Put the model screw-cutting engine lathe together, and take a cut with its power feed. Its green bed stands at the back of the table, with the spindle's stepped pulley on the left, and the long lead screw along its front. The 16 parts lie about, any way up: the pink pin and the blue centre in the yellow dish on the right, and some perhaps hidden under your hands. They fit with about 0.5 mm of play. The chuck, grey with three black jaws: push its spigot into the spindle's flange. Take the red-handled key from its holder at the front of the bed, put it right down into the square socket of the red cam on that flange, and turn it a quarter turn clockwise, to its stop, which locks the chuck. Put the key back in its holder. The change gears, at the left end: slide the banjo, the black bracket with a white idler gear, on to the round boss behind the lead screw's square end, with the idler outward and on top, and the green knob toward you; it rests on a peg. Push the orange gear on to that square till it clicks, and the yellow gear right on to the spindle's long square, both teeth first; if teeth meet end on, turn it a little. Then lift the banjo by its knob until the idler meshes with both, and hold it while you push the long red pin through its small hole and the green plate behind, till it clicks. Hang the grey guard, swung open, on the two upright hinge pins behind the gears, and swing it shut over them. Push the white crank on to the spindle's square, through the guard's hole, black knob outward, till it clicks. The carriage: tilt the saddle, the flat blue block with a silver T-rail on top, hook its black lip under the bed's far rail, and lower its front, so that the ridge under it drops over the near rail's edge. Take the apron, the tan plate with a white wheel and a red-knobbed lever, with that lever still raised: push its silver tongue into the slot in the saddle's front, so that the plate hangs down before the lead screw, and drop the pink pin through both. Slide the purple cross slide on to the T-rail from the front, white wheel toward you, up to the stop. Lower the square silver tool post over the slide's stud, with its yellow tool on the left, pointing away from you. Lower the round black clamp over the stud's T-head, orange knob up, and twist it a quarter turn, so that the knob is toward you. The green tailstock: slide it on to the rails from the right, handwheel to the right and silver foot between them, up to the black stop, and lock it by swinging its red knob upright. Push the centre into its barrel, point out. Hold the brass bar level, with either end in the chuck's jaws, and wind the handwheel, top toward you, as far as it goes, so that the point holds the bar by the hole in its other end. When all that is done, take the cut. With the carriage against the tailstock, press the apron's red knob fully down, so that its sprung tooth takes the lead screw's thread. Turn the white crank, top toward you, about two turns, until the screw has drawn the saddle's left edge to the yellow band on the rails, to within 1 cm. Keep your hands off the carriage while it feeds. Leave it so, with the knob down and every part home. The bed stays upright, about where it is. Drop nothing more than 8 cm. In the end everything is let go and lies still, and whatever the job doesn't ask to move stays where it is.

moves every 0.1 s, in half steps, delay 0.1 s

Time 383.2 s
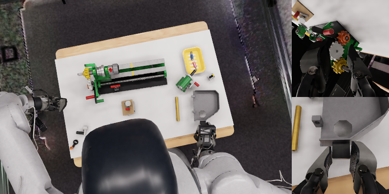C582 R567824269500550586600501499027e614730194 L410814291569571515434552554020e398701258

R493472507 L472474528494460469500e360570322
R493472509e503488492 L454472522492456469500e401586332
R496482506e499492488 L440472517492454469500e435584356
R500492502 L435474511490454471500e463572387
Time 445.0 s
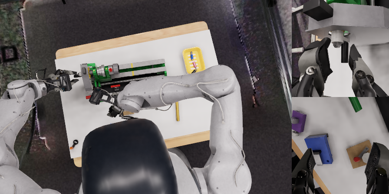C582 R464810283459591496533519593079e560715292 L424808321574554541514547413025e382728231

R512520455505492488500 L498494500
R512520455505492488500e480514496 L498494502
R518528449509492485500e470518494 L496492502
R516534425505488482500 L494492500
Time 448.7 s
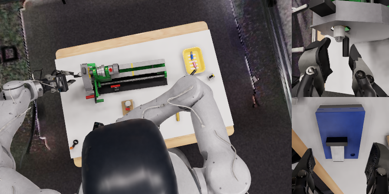C582 R471831258485599504521500598079e540726286 L421806320574553541514547413025e380726230

R496516500
R496512498
R498510498
R496512498
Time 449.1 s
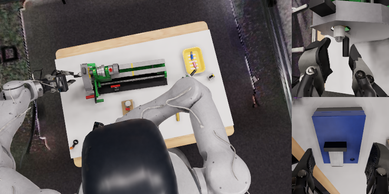C582 R471833258485599504521500598079e539728286 L421806320574553541514547413025e380726230

R496514498
R496514498
R496514498
R496512498
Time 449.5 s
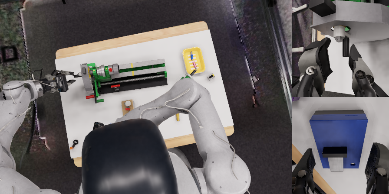C582 R470836258485599504521500598079e538729285 L421806320574553541514547413025e380726230

R496508496
R498504496
hold
hold
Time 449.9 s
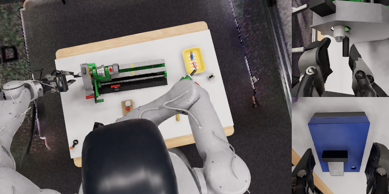C582 R470838258485599504521500598079e538730284 L421806320574553541514547413025e380726230

hold
R498500498500498500460
R498500498500498500460
R498500500500500500460
R500500502500500500460
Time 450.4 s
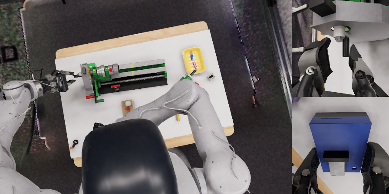C582 R470838258485599503520500598066e538730284 L421806320574553541514547413025e380726230

R500500502500500500460
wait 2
R500484502
R500470502
R498460502
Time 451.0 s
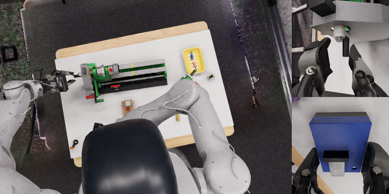C582 R470836258485599503520500598066e538729284 L421806320574553541514547413025e380726230

R498458502
R498474502
R498488504
R500496502
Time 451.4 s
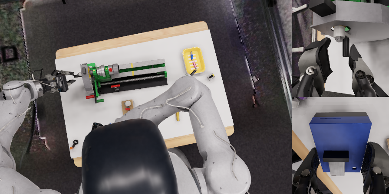C582 R470831258485599503520500598066e539726286 L421806320574553541514547413025e380726229

hold
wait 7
R508472521496516498490 L514482477502506500500
R519446540495530494490 L530464456504510502500
R519444560496532496490 L534462455504510502500
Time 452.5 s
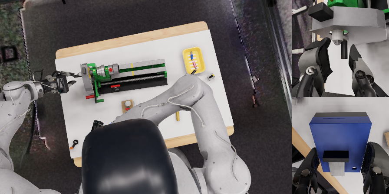C582 R472827260488599502527501596066e541724287 L423803317575553540512548413025e378725227

R521454560494528496490 L535466459502510500500
R522466552496524496490 L531474466502508500500
R522470556498524498490 L530476472502508500500
R525472558496524496490 L534474475504508500500
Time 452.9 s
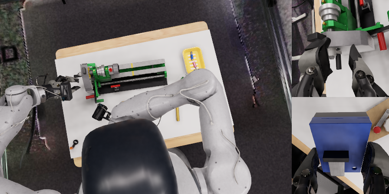C582 R476818270491600501546503589066e548719290 L430797310577553536506550414025e373720221

R527474566496524496490 L538474475504510500500
R526478570496524496490e538492503 L540476479504510500500
R530482571496524496490e536496501 L541478485504510502500
R528484571496526496490 L543478487504510502500
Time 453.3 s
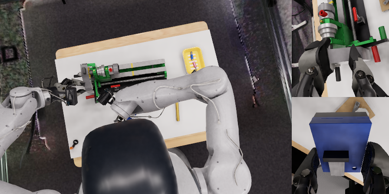C582 R481813282495600499560504580066e555717291 L437792305579553532500552415024e372718219

R519490544498516498490 L529484492502506500500
R518490548498514498490 L529488494502506500500
R526490556496520496490 L538488497504508502500
R530486577498524496490 L550482496504512500500
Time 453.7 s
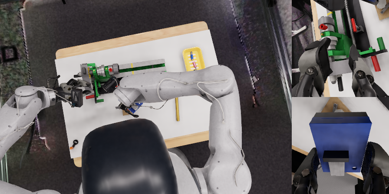C582 R486811292497600496570505572066e559715292 L444789304580553529496553416024e372718220

R518490550498516498490 L532488497502508500500
R520494548498516498490 L530490500502506500500
R526494556496520496490 L540490501504508502500
R532492573496524496490 L552486502506512502500
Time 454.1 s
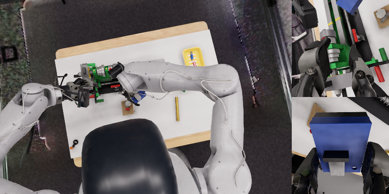C582 R490809303499600494579505562066e561714292 L452787304581553526491555417024e373719222

R518494548498516498490 L534490501504508500500
R520498548498518496490 L534492505502508500500
R526498556494522496490 L544494506504510502500
R527498566496524496490 L550492508504510502500
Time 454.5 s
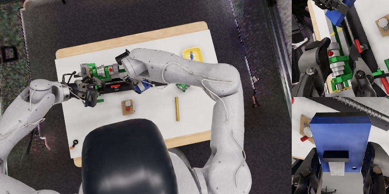C582 R495808313501600491587504550066e561713292 L460785304582553521485557419024e375720226

R525502564496526496490 L551496516504512500500
R525508564495530494490 L554502528506514500500
R520508548496524496490 L538504523504512502500
R515514537496522496490 L532506529504510502500
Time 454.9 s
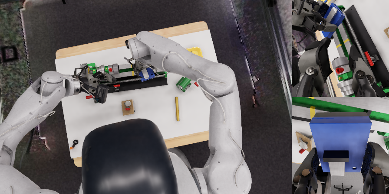C582 R501808326502599488595502532066e557714292 L470784308584552516478559423024e381722234

R512518531494524496490 L527510536504510502500
R512520531496522496490 L527510532504510502500
R505520516496512498490 L518510530504508502500
R500518504 L510510525502506502500
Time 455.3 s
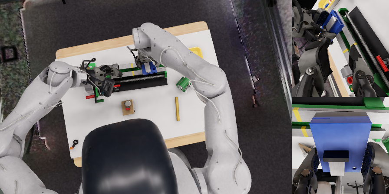C582 R504811333503599484598500517066e552717291 L476785315584553511472561426024e388723242

R496516498 L504510522
R498514498 L505508518502504500500
R500514500500502498490 L503508514
R500512500 L503508512
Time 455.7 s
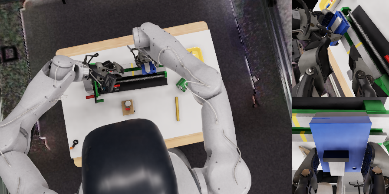C582 R504813333503599483599500516066e549719291 L477786319584553509469562427024e392724247

R500512500 L503508512502502502500
R500512500 L503508512502504502500
R500510498 L501506508
R500508498 L500504504
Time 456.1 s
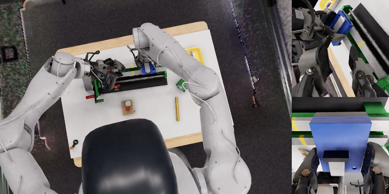C582 R504815333503599483599500515066e548720290 L478787321584553508468562428024e395724249

R500504498
hold
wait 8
R500508500
R500512500504502500490
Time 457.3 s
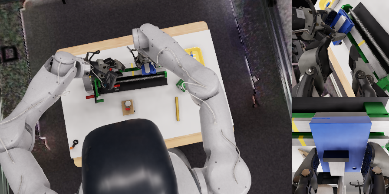C582 R504816333503599484599499516066e548720290 L478788322584554508467562429024e396724250

R500510500
R502510496
R502512500502500502490
R500510500
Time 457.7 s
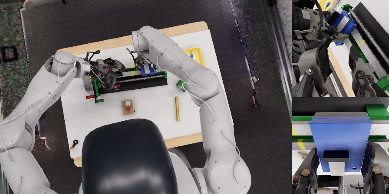C582 R503818333503599486599499515066e548721290 L478788322584554508467562429024e396724250

R500508500502502500490
R500508500
R500506498
R500504500
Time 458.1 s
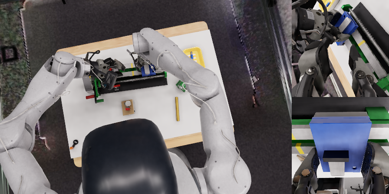C582 R503820333503599487599499515066e549722289 L478788322584554508467562429024e396724250

R500504502
R500504502
R500504500
R500500500
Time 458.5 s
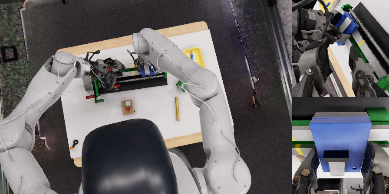C582 R503821333503599487599499514066e548723289 L478788322584554508467562429024e396724250

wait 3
R500500498
R500500494
R503500492
R503500492
R505500492
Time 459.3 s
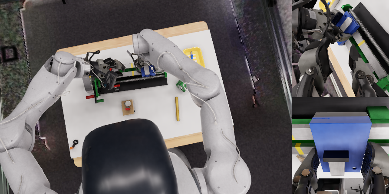C582 R503820332503599487599499514066e550722289 L478788322584554508467562429024e396724250

R505502492
R505502492
R503502490
R503502488
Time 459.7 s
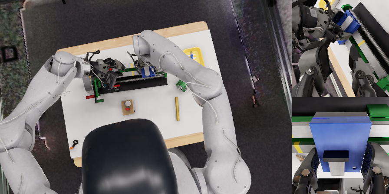C582 R504820331503599488599499515066e551722290 L478788322584554508467562429024e396724250

R505502488
R500500500500500500490
R500500500
hold
